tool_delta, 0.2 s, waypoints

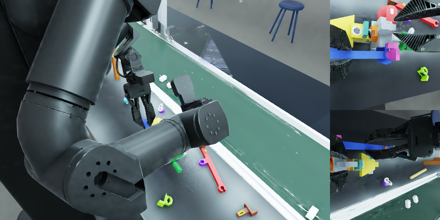R 18 576 574, -32 71 63, 89 0 46, 23. L -68 626 628, 21 91 -36, -87 0 -49, 16. Camera 717, 0 66 75, 100 0 0

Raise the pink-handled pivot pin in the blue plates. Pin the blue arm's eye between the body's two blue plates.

R501500508500500500499 L500500500500500500484
